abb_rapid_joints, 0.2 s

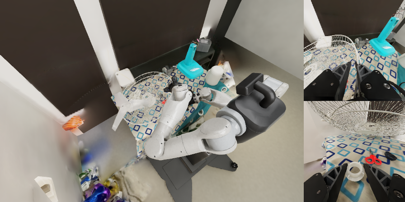R joints -98 -71 65 -110 -3 23 36, 353 54 41, 43 80 -43, 88 -47 0, 41. L joints 45 -38 -37 -131 -105 37 56, 434 44 221, 67 -43 -61, -44 -89 13, 11. Camera 15 542 996, 43 -33 -84, -61 -79 0
T_ROB_R: MoveAbsJ [-98.3,-71.2,65.4,-109.5,-2.6,23.0,36.2], vmax, fine, tool0;
T_ROB_R: g_MoveTo 41.2;
T_ROB_L: MoveAbsJ [45.0,-38.1,-37.2,-131.4,-105.3,37.0,55.9], vmax, fine, tool0;
T_ROB_L: g_MoveTo 10.7;

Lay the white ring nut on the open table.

T_ROB_R: MoveAbsJ [-99.3,-69.6,67.4,-110.0,-1.4,22.0,37.0], vmax, fine, tool0;
T_ROB_R: g_MoveTo 0.0;
T_ROB_L: g_MoveTo 0.0;
